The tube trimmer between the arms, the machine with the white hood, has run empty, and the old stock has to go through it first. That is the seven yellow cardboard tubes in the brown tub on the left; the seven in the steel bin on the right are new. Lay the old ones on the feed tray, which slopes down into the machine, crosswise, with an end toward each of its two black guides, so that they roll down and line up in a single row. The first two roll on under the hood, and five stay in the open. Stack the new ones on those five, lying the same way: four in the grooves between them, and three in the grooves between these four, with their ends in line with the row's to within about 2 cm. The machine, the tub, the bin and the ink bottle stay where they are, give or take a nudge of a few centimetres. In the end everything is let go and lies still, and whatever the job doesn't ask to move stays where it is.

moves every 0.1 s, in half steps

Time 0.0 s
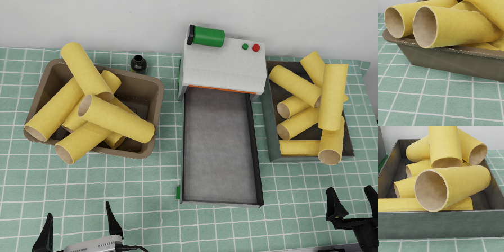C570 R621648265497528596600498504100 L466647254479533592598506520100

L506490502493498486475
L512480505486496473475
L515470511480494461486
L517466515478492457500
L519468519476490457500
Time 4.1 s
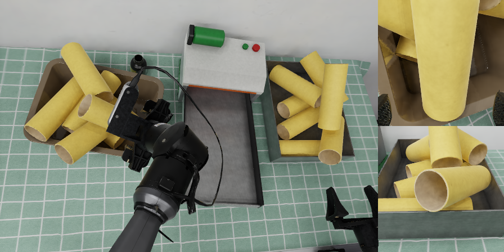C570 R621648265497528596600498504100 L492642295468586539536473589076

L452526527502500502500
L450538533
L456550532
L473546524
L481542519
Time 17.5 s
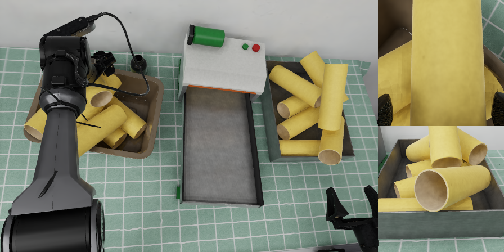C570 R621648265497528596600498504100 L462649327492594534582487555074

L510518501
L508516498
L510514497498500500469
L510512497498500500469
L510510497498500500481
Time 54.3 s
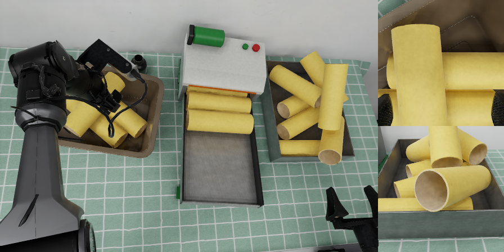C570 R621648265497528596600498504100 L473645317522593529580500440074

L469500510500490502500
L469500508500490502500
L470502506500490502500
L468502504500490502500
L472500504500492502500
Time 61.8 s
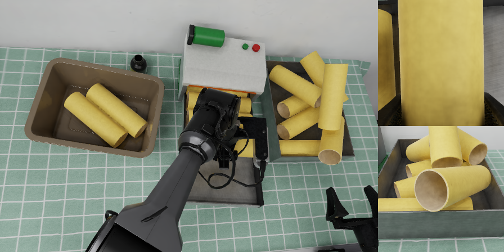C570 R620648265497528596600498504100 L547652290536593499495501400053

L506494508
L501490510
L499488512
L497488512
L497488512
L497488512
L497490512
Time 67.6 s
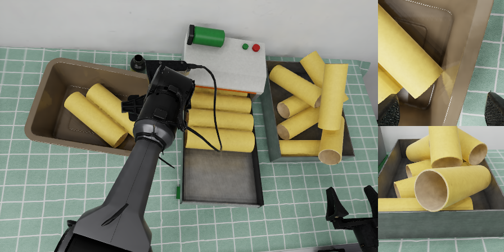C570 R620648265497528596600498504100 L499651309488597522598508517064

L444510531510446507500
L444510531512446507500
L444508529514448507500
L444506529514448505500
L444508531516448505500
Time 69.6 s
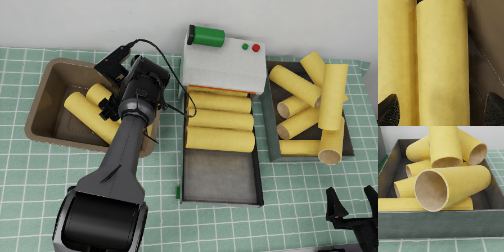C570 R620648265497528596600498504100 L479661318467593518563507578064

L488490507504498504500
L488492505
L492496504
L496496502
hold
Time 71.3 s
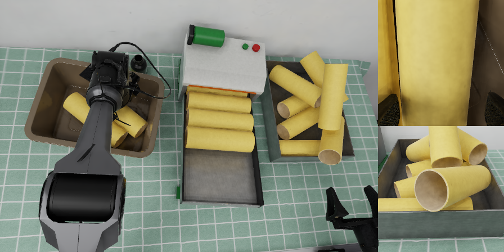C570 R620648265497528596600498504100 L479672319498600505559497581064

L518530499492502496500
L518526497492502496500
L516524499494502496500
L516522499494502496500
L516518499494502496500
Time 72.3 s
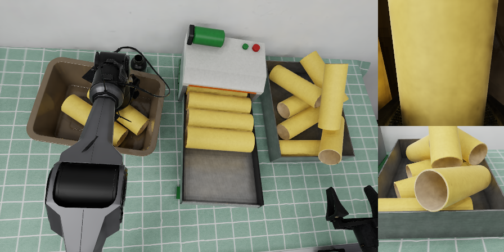C570 R620648265497528596600498504100 L480677319498600500559501581054

L516506497498502496490
L516506497498502496490
L516486497502502496490
L514466497508502496490
L512432499514502497490
L506402500522504497490
L502398500524518499490
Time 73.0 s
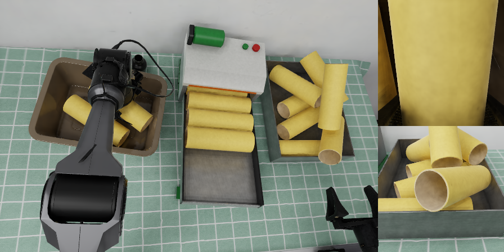C570 R620648265497528596600498504100 L482667319500600508560493580054

L500406496522532503490
L500424492518544507490
L501434490516548507490
L507440486514550509490
L511442485514550509490
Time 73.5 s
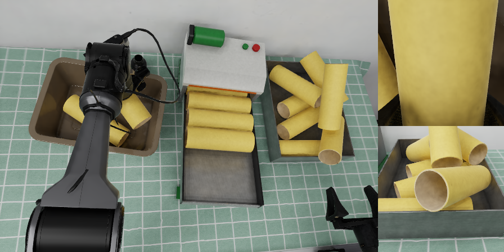C570 R620648265497528596600498504100 L483653319502598520580487558054

L515442479514550509490
L519444475511550511490
L526448473511550511490
L530452470511550511490
L534458466509552511490
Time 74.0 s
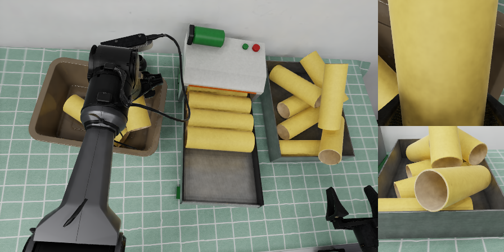C570 R620648265497528596600498504100 L489643316504596528596488526054

L536462464509552511490
L540466464507552512490
L540472462507550512490
L542478460505550512490
L542482458505550512490
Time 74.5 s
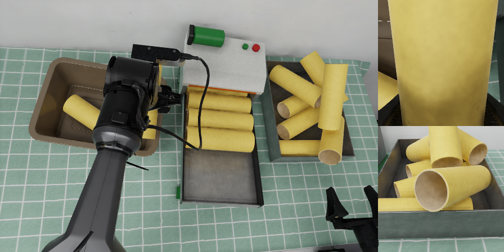C570 R620648265497528596600498504100 L498637309508595530599495490054

L542486458505550514490
L542488458505550514490
L542492458503552514490
L540496460503552516490
L538500460503552516490
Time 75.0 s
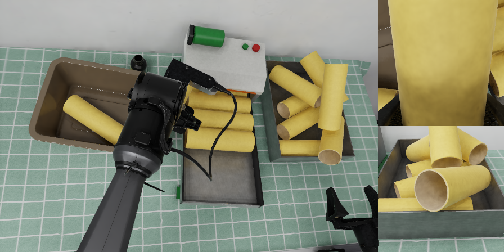C570 R620648265497528596600498504100 L509636302512595529590502456054

L538502460503550516490
L536502460503550516490
L536504460503550516490
L536506462503550518490
L536508462503550518490
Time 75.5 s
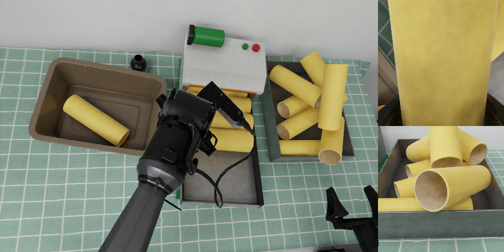C570 R620648265497528596600498504100 L520637295513596526569510428054

L534512462503550518490
L534514464503550518490
L534516464503550518490
L534516466503550518490
L532522466501550518490
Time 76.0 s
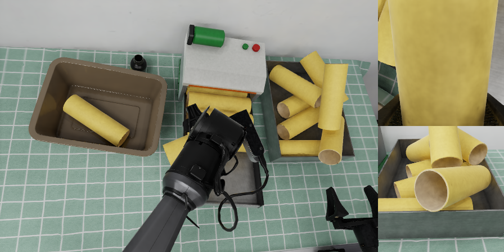C570 R620648265497528596600498504100 L530640287513596523539516409054

L532526468501550518490
L530530470501548518490
L528528474501544518490
L519522481501534514490
L513522487499524512490
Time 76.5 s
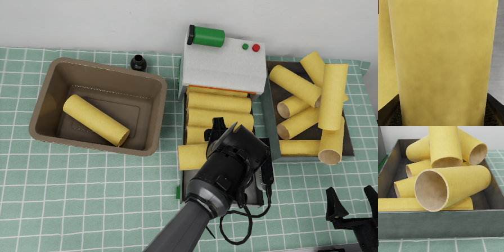C570 R620648265497528596600498504100 L537644281511598519508518402054

L509518490499516510490
L506518492500512508490
L504516494500510506490
L504514496502508506490
L504514496502508506490
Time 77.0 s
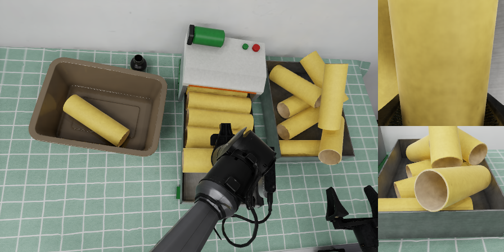C570 R620648265497528596600498504100 L540647279509598517501517401054

L504514496502508506490
L502512498502508506490
L498508502502506504490
L496504504
L494502506
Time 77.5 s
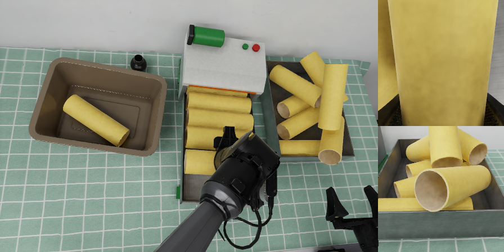C570 R620648265497528596600498504100 L541649278508598516497516401054

L494502506
L494502506
L494502504
L494502504
L496502502
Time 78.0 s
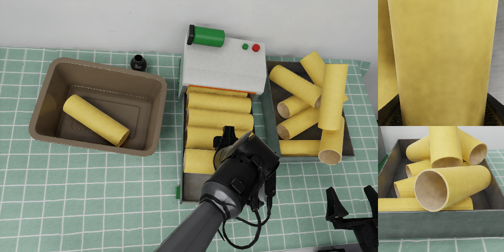C570 R620648265497528596600498504100 L541649279507598517496517402054

hold
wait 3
L508514500500498504490
L518530503502498506490
L518538505502498508490
L516538505502498508490
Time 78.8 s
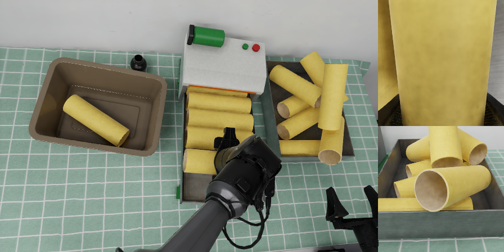C570 R620648265497528596600498504100 L541653279503598518495518402054

L512534505
L512536505
L510534503
L508534500
L506528496496498500514
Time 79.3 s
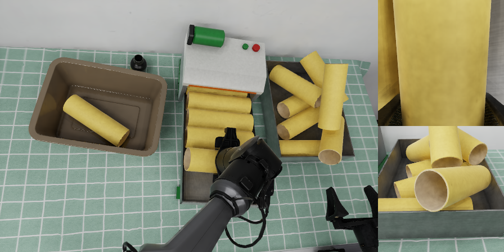C570 R620648265497528596600498504100 L542656281502598520495520402055

L504524496496498500511
L502518494496498500507
L504508494
L504506494
L502506494
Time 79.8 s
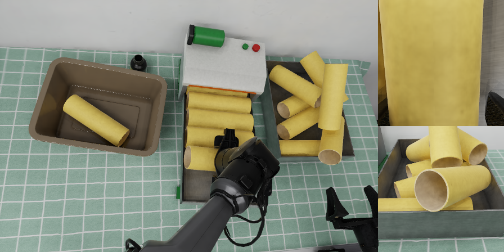C570 R620648265497528596600498504100 L542658281502598519494519402064

L502486492498498496500
L501464488502498494500
L495436488506494492500
L487412487509488488500
L472416494507474486500
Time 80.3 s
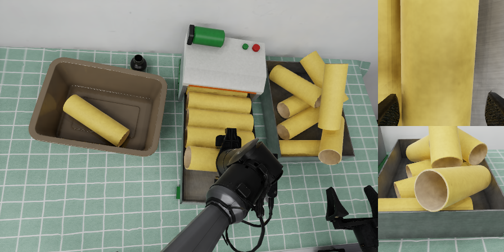C570 R620648265497528596600498504100 L542650279506597522500522402064

L462426506507464486500
L455446515505454486511
L449458521503450486511
L444470525503448486506
L439478523501448488500
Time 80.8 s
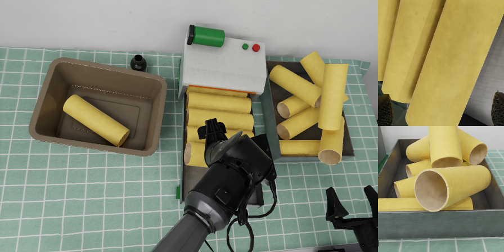C570 R620648265497528596600498504100 L533641282507596527531524408074

L439484523499448490500
L440488525499448490500
L440490525499448490500
L440494525499448490500
L440496525499448490500
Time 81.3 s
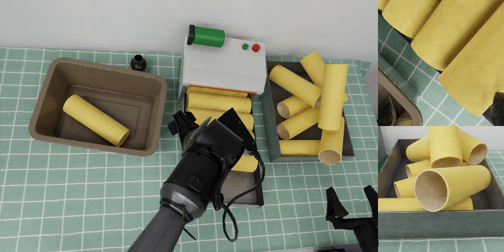C570 R620648265497528596600498504100 L522640288503596528563520425074

L440498525499448490500
L442498525499448490500
L444498527499448490500
L444502527498448492500
L444504529498448492500
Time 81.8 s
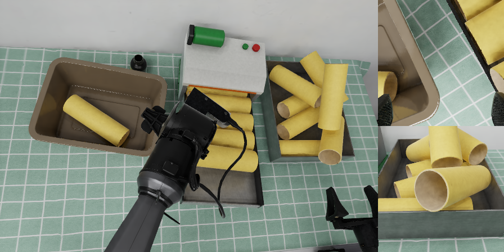C570 R620648265497528596600498504100 L510641293499596527586514451074

L444508529498448492500
L444508531498448492500
L446506531500448492500
L446506533500448492500
L446506535502448492500
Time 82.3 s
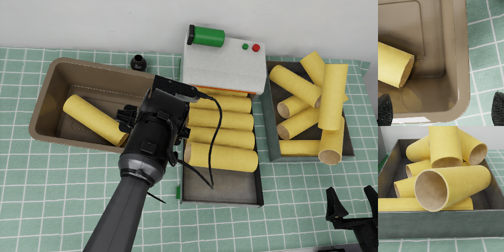C570 R620648265497528596600498504100 L499645297494597523598510485074

L446506535502448492500
L448508535502448492500
L448508535502448494500
L448510535504448494500
L446510535504448494500
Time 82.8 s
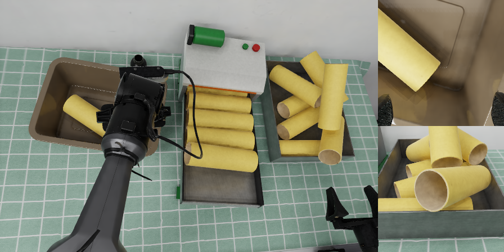C570 R620648265497528596600498504100 L489648302490598519598506520074

L444510535504448494500
L444512535504448494500
L444512533504448496500
L442514533504448496500
L442514533506448496500
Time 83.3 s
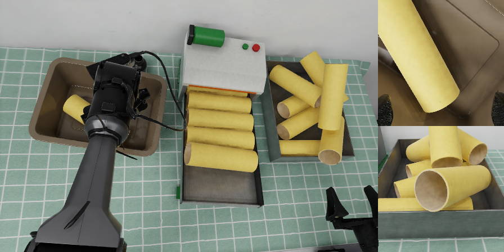C570 R620648265497528596600498504100 L478653307488598515584502554074

L440514533506448498500
L442514531506448498500
L444514529506452498500
L457508524506466500500
L461506520504476502500
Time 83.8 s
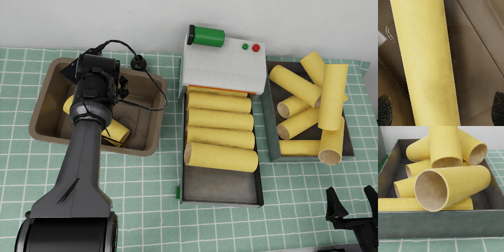C570 R620648265497528596600498504100 L470658311486598512563500577074

L465504518504484502500
L465504518504486502500
L467502516504490502500
L471500516504490502500
L475500515504492502500
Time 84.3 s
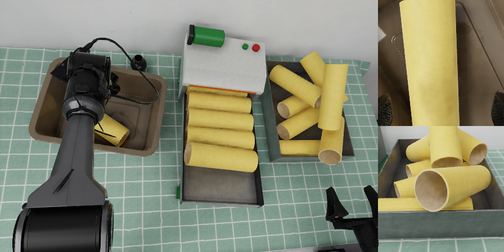C570 R620648265497528596600498504100 L465660313486598511557499582074

L475500515504492502500
L475500515502492502500
L479496513504494502500
L483494509
L488492507
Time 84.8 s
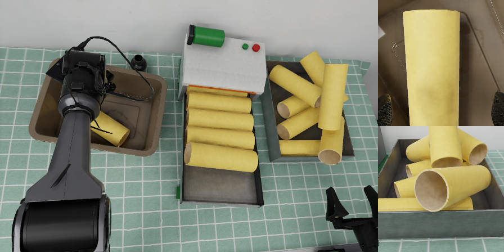C570 R620648265497528596600498504100 L463662314486598510554499584074

L490492505
L490492505
L490492505
L490492505
L494494506
L496494504
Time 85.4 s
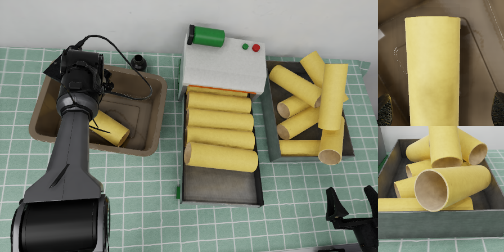C570 R620648265497528596600498504100 L462661315485598511553499585074

L498496502
hold
hold
L525488485500500500460
L550478473502500498460
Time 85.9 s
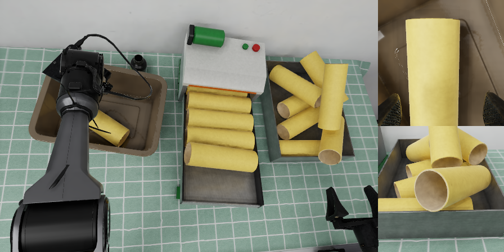C570 R620648265497528596600498504100 L463660314484598512553498585051

L550478471502500498460
L562480463502500494460
L569482458505500490472
L579480452507498488490
L562486465505498490500
